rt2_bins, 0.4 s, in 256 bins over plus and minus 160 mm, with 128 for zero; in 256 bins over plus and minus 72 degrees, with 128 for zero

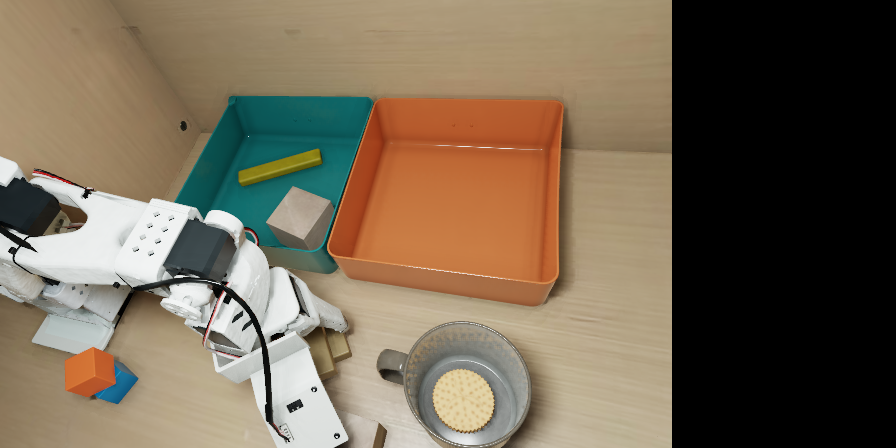R 252 -4 37, 4 -3 -100, -81 -58 -1, 48. Camera 403 -91 402, -34 47 -82, 93 26 -24

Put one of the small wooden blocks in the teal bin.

0 128 128 128 128 128 128 255
